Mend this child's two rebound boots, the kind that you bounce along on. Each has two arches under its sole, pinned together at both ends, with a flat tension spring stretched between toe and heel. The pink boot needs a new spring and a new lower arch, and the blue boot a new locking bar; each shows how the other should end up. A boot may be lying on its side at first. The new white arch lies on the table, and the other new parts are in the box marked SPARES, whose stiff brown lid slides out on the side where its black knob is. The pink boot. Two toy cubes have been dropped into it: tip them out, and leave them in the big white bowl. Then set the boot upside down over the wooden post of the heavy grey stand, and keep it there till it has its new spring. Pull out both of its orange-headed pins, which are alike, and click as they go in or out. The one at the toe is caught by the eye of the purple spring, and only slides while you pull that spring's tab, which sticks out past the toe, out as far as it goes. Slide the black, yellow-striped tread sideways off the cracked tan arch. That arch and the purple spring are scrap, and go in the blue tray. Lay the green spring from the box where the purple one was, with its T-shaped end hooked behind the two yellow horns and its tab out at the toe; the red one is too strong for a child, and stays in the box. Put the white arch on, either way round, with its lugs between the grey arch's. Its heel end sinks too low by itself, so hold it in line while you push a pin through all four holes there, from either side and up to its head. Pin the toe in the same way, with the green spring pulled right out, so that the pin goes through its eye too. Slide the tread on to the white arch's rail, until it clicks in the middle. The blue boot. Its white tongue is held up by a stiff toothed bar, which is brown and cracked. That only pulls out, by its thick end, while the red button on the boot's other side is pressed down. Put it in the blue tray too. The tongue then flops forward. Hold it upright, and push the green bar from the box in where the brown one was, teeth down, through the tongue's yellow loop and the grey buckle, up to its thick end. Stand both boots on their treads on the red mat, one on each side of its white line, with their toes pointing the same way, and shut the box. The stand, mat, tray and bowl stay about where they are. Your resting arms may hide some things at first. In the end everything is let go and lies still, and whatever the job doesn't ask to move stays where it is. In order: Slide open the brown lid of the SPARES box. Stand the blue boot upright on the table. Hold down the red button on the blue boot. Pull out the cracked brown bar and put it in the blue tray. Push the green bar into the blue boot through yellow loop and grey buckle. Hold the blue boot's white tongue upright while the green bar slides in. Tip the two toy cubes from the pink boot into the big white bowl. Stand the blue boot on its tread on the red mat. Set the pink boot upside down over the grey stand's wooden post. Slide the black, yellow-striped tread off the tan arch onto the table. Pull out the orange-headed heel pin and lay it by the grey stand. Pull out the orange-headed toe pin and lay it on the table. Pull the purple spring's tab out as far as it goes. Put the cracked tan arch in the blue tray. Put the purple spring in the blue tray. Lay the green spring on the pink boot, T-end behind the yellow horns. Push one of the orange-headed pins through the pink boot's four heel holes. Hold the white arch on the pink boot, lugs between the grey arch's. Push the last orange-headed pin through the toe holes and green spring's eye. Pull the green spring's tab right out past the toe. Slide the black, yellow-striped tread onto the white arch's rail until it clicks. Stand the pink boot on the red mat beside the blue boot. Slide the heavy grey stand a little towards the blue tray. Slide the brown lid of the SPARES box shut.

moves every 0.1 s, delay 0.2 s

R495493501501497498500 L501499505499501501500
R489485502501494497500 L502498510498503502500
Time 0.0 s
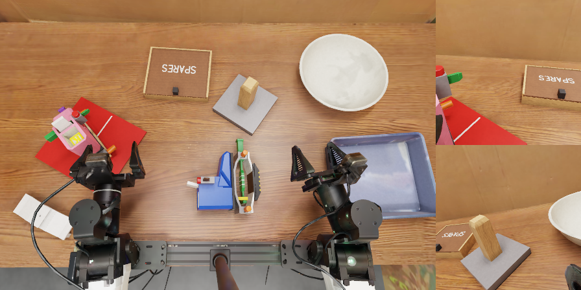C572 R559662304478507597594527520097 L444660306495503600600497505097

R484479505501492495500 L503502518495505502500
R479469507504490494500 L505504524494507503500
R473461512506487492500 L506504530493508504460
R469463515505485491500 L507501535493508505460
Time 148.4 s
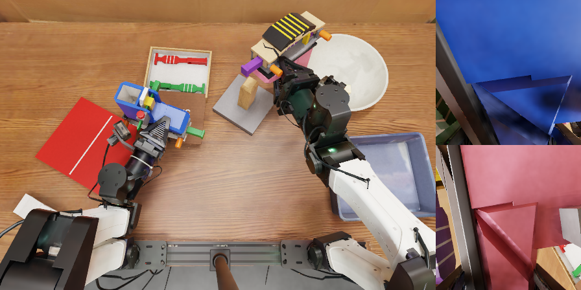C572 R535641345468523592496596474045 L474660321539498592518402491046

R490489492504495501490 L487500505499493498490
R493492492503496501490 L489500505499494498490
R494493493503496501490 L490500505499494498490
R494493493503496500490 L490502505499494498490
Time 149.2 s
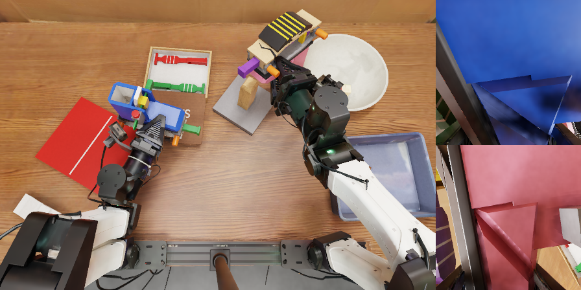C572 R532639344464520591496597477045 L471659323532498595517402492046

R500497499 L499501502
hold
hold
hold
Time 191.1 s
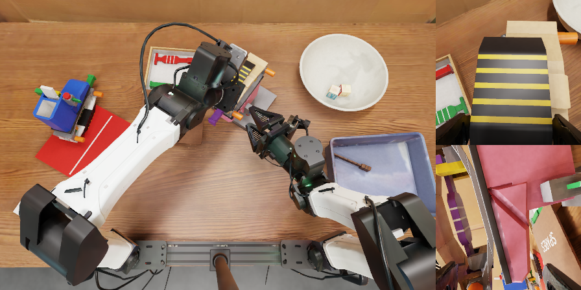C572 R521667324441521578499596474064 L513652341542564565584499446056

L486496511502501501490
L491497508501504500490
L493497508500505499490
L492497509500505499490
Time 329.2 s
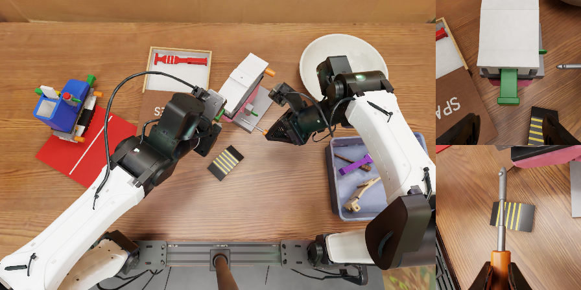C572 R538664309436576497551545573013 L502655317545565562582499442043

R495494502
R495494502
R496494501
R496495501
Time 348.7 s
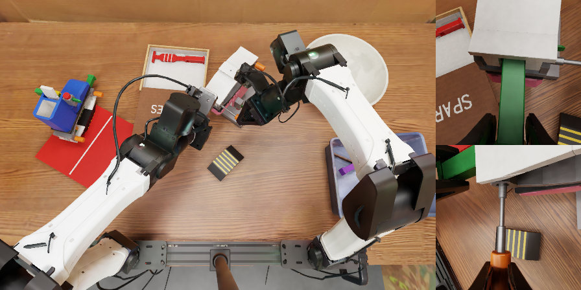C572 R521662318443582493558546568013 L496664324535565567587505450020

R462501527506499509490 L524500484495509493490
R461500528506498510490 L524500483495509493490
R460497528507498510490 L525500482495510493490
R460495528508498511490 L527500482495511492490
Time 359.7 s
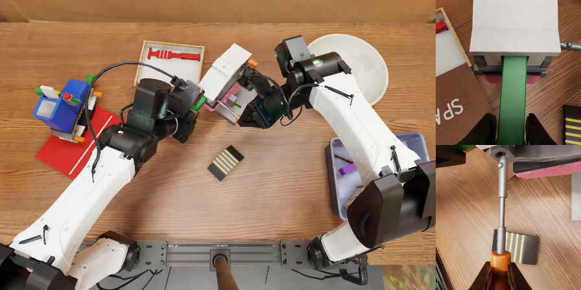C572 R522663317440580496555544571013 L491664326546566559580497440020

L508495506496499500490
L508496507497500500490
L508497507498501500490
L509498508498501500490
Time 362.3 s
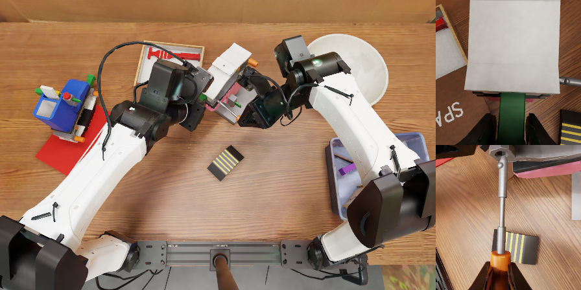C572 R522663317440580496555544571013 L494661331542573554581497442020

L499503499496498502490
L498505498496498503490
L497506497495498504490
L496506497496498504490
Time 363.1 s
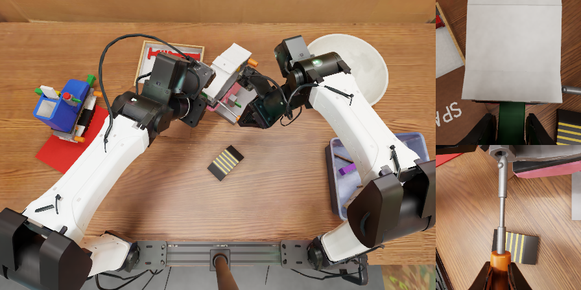C572 R522663317440580496555544571013 L495660332541575551581495442020

L496508497498498503490
L496508497498498503490
L496508497498499503490
L496508497498499502490
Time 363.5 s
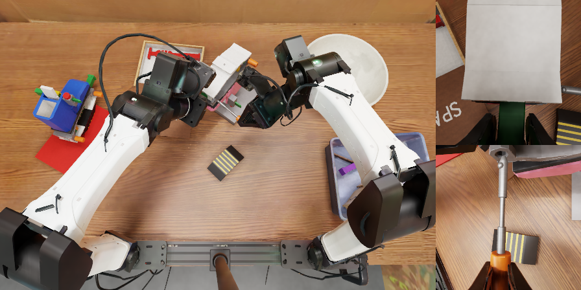C572 R522663317440580496555544571013 L495660332541575551581495442020

L497507497498499502490
L496507497498499502490
L497502495499499500490
L498497492500500498490
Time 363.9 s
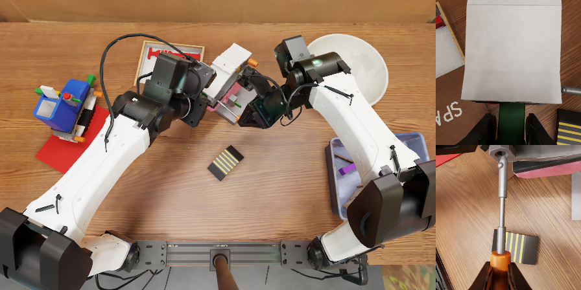C572 R522663317440580496555544571013 L495660332541575552582496442020

L500495492
L502494492500501496490
L500495494500501497490
L498496496501501498490
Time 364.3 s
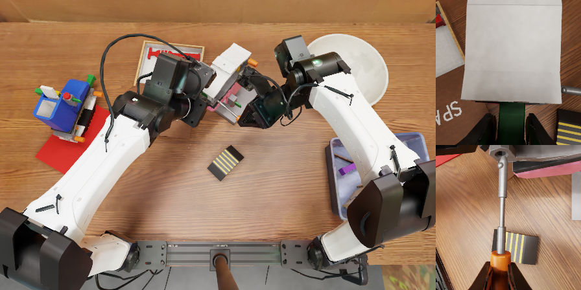C572 R522663317440580496555544571013 L495660331540576551582495444020

L496496499502501499490
L494497500502500500490
L495497500
L495497499
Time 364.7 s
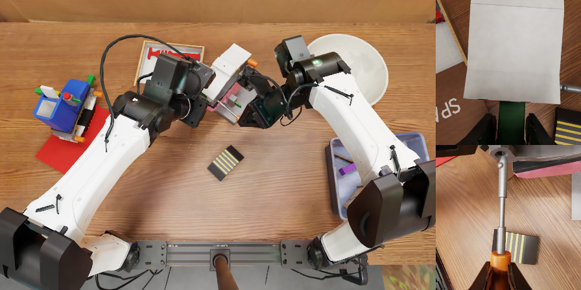C572 R522663317440580496555544571013 L495661331540576551583494444020

L496497500
L496497500
L495497500
L495497500
L497496499
L499495499
L500492500503501499490
L500493500502501499490
L500493500
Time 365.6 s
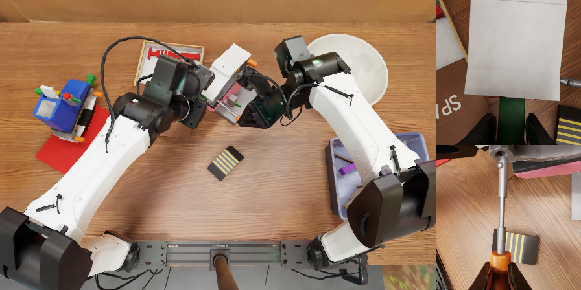C572 R522663317440580496555544571013 L494662331539577551583495444020

L500493500
L501494500
L501496501
L500498501
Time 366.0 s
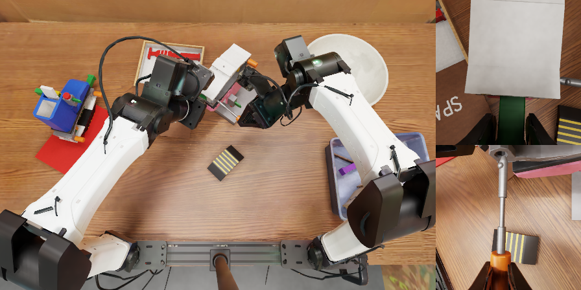C572 R522663317440580496555544571013 L494661330540576551582495443020

L500498501
L500498501
L500498501
L500498501
L500498501
L500498501
L500498501
L500498501
L500498501
L500498501
L500498501
L500498501
L501499505500501501490
L501500509
L500506507499501501490
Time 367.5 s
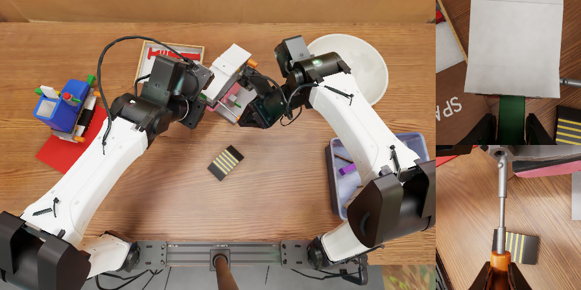C572 R522663317440580496555544571013 L494660330540576551582495443020

L500513504
L500515503498501502490
L500518501497500502490
L499521500497500502490
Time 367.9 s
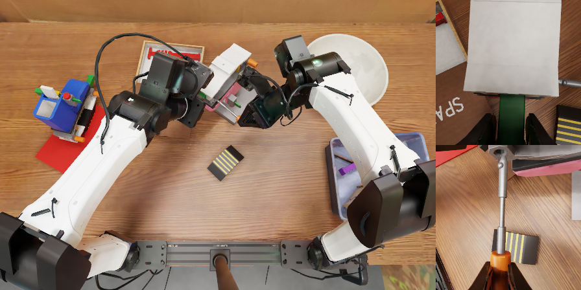C572 R522663317440580496555544571013 L494659331540576551582495443020

L499521500497500502490
L499518500498500501490
L499515499500500501490
L499515499
L498514498
L498513498
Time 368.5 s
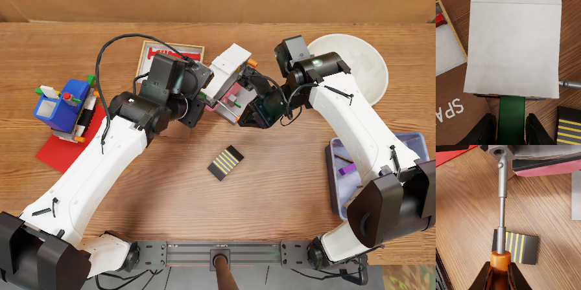C572 R522663317440580496555544571013 L494660331541575552582495443020

L498513498
L498513498
L498513498
L498511498
L498507498
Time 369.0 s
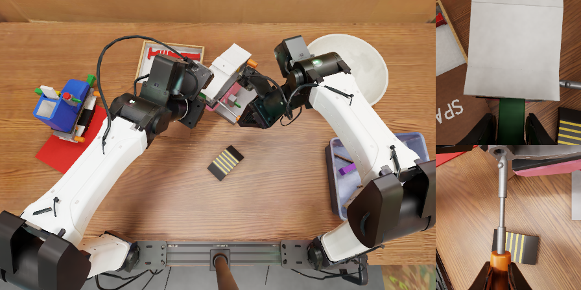C572 R522663317440580496555544571013 L494661331541575552582495443020

L499506498
L499504499
L500503499
L500503499
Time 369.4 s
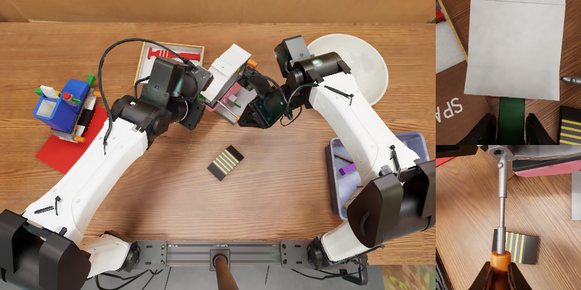C572 R522663317440580496555544571013 L494662331540576552582495443020

L500503499
L500502499
L500502499
L500502499
L500502500
L500502500
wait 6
R497502501499497498490 L500500503498501501490
R494505503499495496490 L500498507497502502490
R495504506499494496490 L499499502497502502490
R495500504501494497490 L496502496498501502490
R497496504503495498490 L495502494
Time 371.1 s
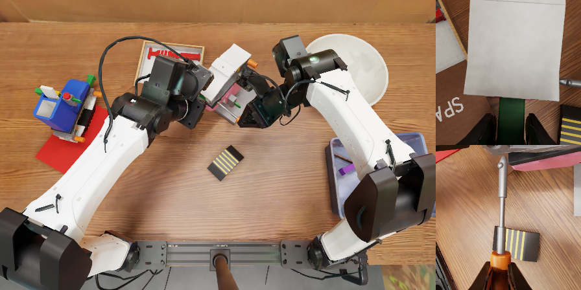C572 R522665317442581492555546570013 L494662331540577550582496442020

R499492500502496499490 L494503493
R500491497501496500490 L493503492
R500492498501496501490 L493503492
R498494501502497501490 L493504491
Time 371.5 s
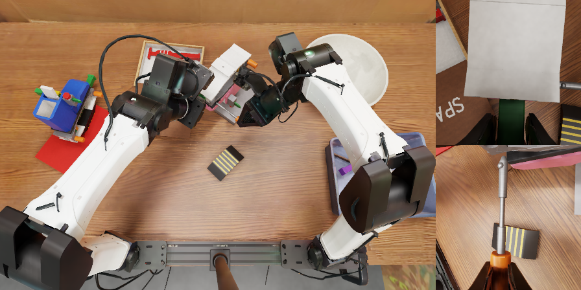C572 R522665317444582489555546570013 L494662331540577550581496442020

R498494503503497501490 L492505490
R498495503503497501490 L491506489497500502490
R498495503503497501490 L491507489497500502490
R498496503503498501490 L491507490497500502490
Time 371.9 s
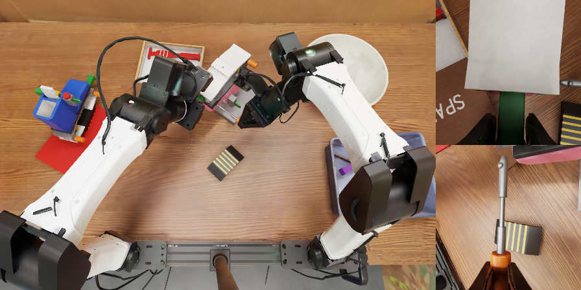C572 R522664316445582488554547570013 L493662330539577550581496442020

R498497502502498501490 L491507490
R498498501 L491508491
R499498501 L491508490
L492508491497499501490
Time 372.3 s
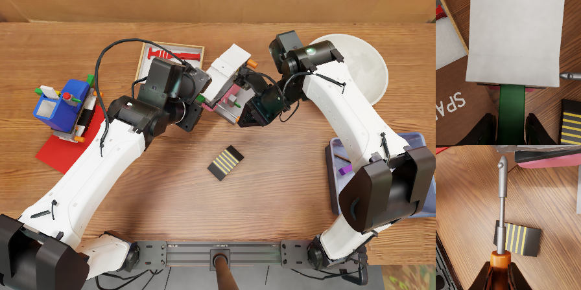C572 R522663317445582488553546572013 L492662329539577550581497442020

L493508492497499501490
L493508493497499501490
L493509493497499501490
L493509493497500501490
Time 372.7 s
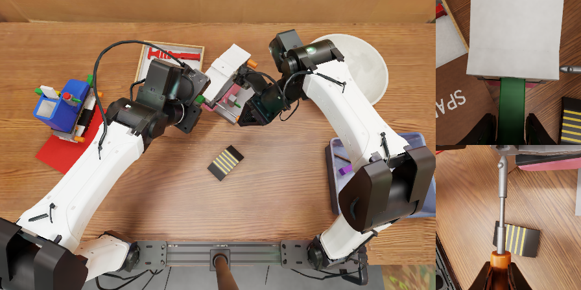C572 R522663317444582488552545572013 L491662328539577550581497442020

L495507494497500501490
L496506495497500502490
L496505495497499502490
L496505495498499502490
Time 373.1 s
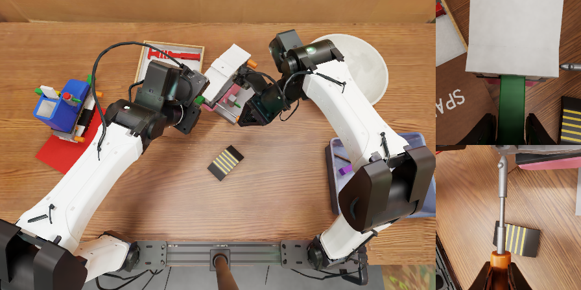C572 R522663317445582488552545572013 L491662328540577550581496441020

L496505495
R497500500499502500490 L496503497499499501490
R495501500499503499490 L497501499500499501490
R495501499498504499490 L497501499
R495501500499503499490 L496503498
R497501502 L496506496498500501490
R496501504501501500490 L495508494497500502490
R497501504 L495508494497499502490
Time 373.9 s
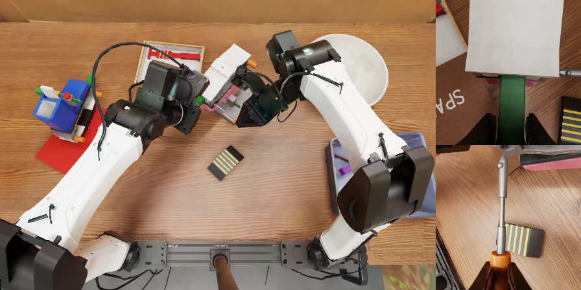C572 R521663317445582487553546571013 L491663328540576550581496441020

R498501504 L495508495497499502490
R498500503 L495508494497499502490
R498500503 L495507494497499502490
R498500503 L495507494497499502490
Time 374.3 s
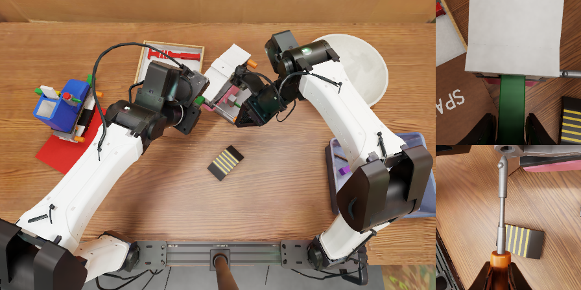C572 R520663317445582487553546571013 L491663328540576550581496441020

R499500503 L495507495497499502490
R499500502 L495507495497499502490
L495507495497499502490
L495507494497499502490
L495507495497499502490
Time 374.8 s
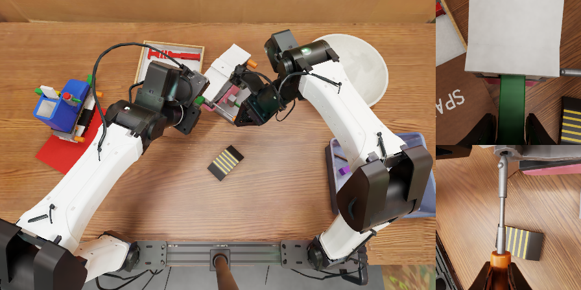C572 R520663317444582488553546571013 L491663328540576550581496441020

L495507495497499502490
L495507495497499502490
L495507495497499502490
R501501502 L497503498499500501490
R501501503501500500490 L499499502501500500490
R501501502 L498505498499500501490
L496511494497500502490
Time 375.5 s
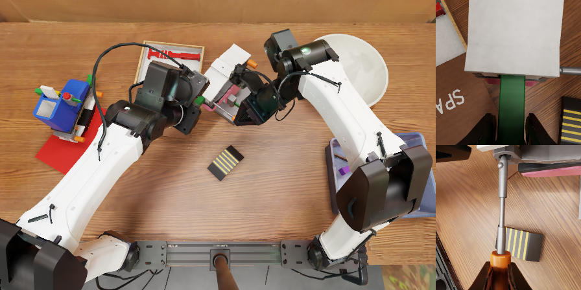C572 R520663318444582489553546571013 L491663328540576550581496441020

R499500501 L496511493496500502490
R497500502 L496509495497499502490
R496500503 L496508495497499502490
R495500503 L496508495497499502490
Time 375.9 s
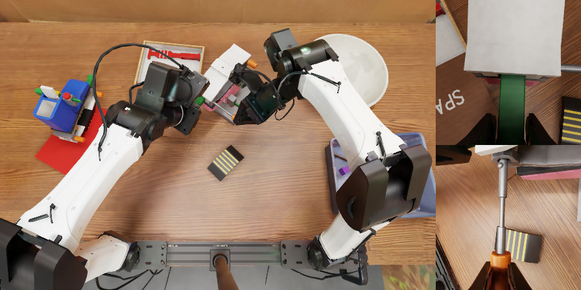C572 R519663318444582489553546571013 L491663328540576551581496441020

R494499504 L496508495497499502490
R493499504 L496508495497499502490
R494499503 L496508495497499502490
R494499503500500501490 L496508495497499502490
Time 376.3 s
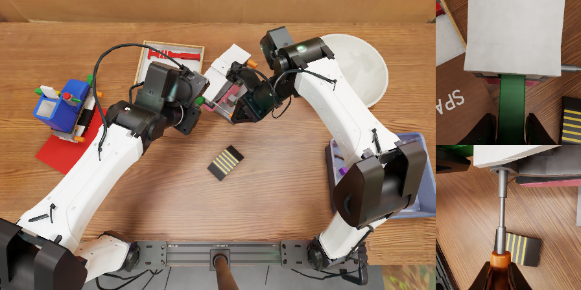C572 R518663320445583489553545571013 L491663328540576551581496441020

R494499504 L496508495497499502490
R495499503 L496508495497499502490
R494498503 L496508495497499502490
R494498504 L496508495497499502490
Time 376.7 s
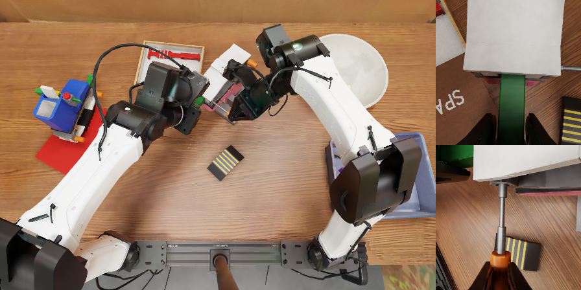C572 R516663321445583489553545571013 L491663328540576551581496441020

R495499503 L496508495497499502490
R497499501 L496508495497499502490
L496508495497499502490
L496508495497499502490
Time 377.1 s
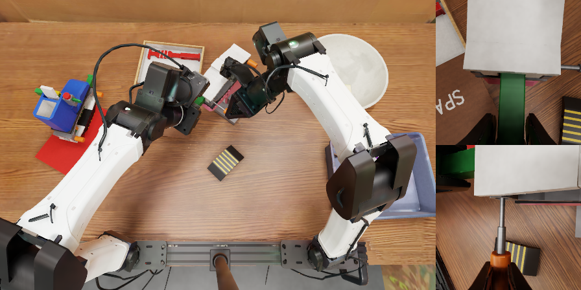C572 R515663322444582490553545572013 L491663328540576551581496441020

L496508495497499502490
L496508495497499502490
L496508495497499502490
L496508495497499502490
R497499501 L496508495497499502490
R495499502 L496508495497499502490
R494500503 L496508495497499502490
R494499503 L496508495497499502490
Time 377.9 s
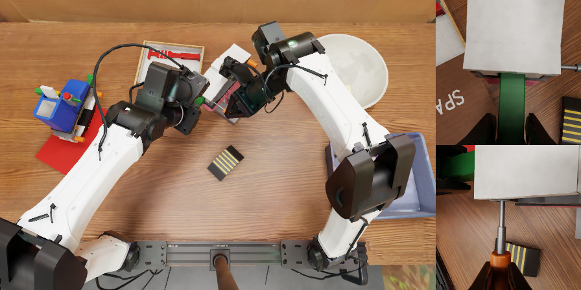C572 R514663323444582490553545572013 L491663328540576551581496441020

R494500503 L496507495497499502490
R495499502 L496507495497499502490
R495499502 L496507495497499502490
R494499503 L496507495497499502490
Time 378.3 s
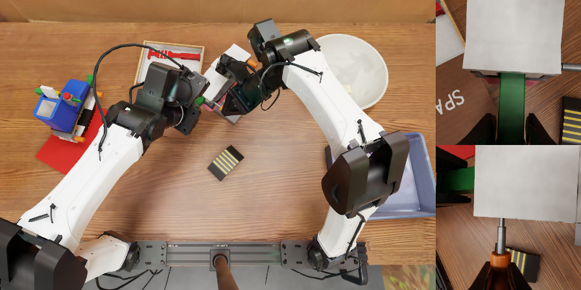C572 R512663325444582490553545572013 L491663328540576551581496441020

R495499502 L496507495497499502490
R495500502 L496507495497499502490
R494499502 L496507495497499502490
R495499502 L496507495497499502490
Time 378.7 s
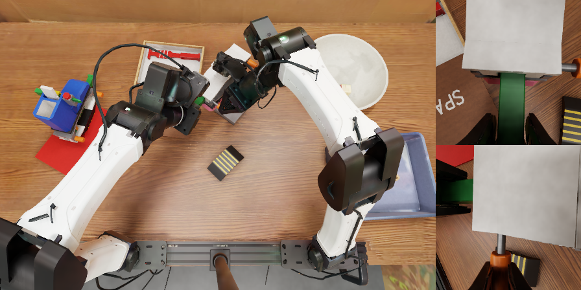C572 R510663326444582490553545572013 L491663328540576551581496441020

R495499502 L496507495497499502490
R495499502499500501490 L496507495497499502490
R494499503 L496507495497499502490
R494498503 L496507495497499502490
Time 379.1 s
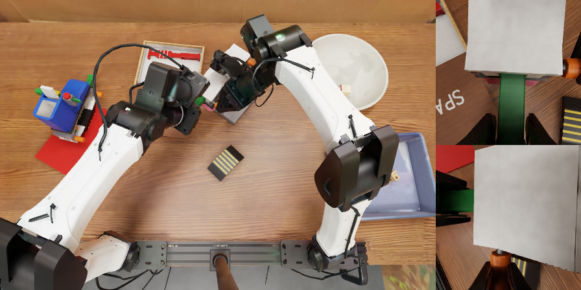C572 R509663327444582490553545571013 L491663328540576551581496441020

R494497502500500501490 L496507495497499502490
R495497502 L496507495497499502490
R496497501 L496507495497499502490
R496498501 L496507495497499502490
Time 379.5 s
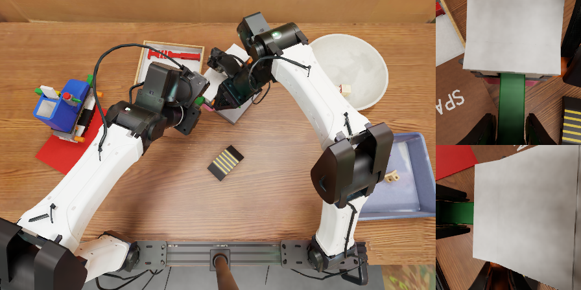C572 R507663328444582490553545571013 L491663328540576551581496441020

R496498501 L496507495497499502490
R496498501 L496507495497499502490
R496498501 L496507495497499501490
R496498501 L496507495497499501490
R496498501 L497507495497499502490
R496498501 L497507495497499502490
R499499502 L502508497497500501490
R502500502500501500490 L508509498498502501490
R502500502500501500526 L505505500499501501490
R501500502500501500526 L500500502500500500490
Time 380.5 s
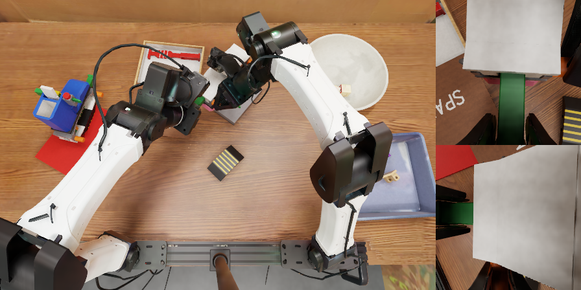C572 R507663328444582489554546571013 L491663328540576551581497441020

R507489502503500501519 L501501501499500500523
R514481501505500501500 L502501501499500501523
R520476498504500501500 L500491502501500500518
R524472494503499501500 L498478507505499498500
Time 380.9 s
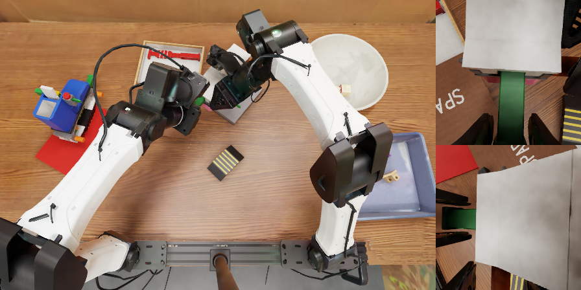C572 R507662329444582491554545572038 L491664327540577549581496441032

R534472493504504497500 L498470503506500497500
R541475492506508493500 L497461500507501496500
R544475489510512490500 L505452491509502495500
R547479486511516487500 L513447486510504494500
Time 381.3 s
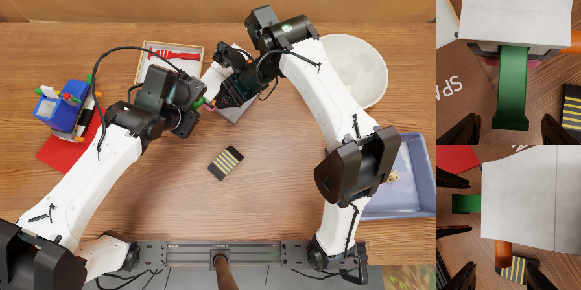C572 R511657329444582492555544571038 L488665324537581546581495442042

R546483489512518487500 L515463482510504494540
R546486490511519487500 L515482479509504495540
R540493493507516489500 L511495482506502497531
R541494493508517489500 L511505481504502497513
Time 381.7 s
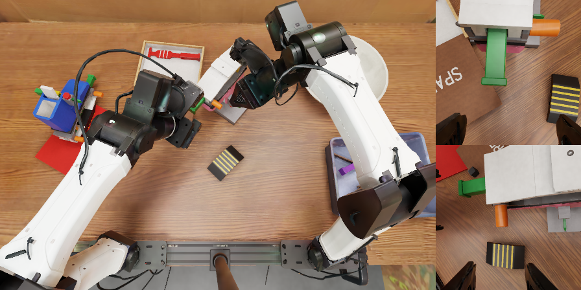C572 R520648325450586511565530570038 L488658317540578548580496440072

R543493493510519489500 L514506482507502496507
R547489490512521489500 L514509480508502496500
R548484490514523490500 L514511481507502496500
R547485489513523491500 L512514483507502496500
